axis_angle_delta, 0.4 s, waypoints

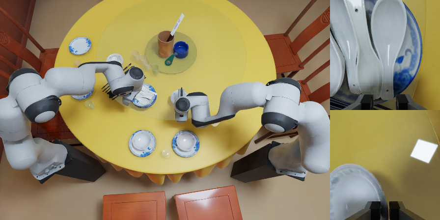R 300 -82 78, 38 -2 -92, -92 1 -38, 10. L 362 210 122, 11 21 -97, -91 42 -1, 25. Camera -225 -5 1264, 39 2 -92, 1 -100 -1

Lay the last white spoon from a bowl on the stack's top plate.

right position: 0.4 1.0 -0.9; rotation: 0.79 -0.53 -0.31 1.5; gripper: 0.0
left position: -1.3 -0.1 7.0; rotation: -0.85 0.29 0.44 9.4; gripper: 3.2
